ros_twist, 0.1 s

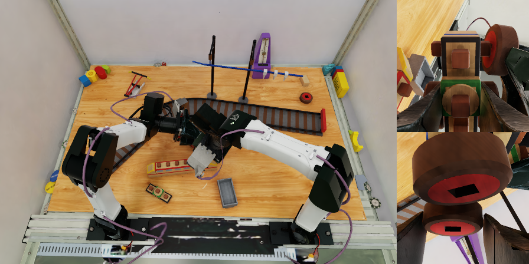R 275 -25 170, 35 19 -92, 50 79 36, 51. L 281 31 141, 1 -96 -26, 1 -26 96, 31. Camera -178 10 953, 51 3 -86, 2 -100 -2

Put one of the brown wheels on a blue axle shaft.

right_twist: {linear: {x: 0.020, y: 0.007, z: -0.002}, angular: {x: 0.00, y: 0.00, z: 0.00}}
right_gripper: {position: 0.039}
left_twist: {linear: {x: 0.000, y: 0.000, z: 0.000}, angular: {x: 0.00, y: 0.00, z: 0.00}}
left_gripper: {position: 0.018}
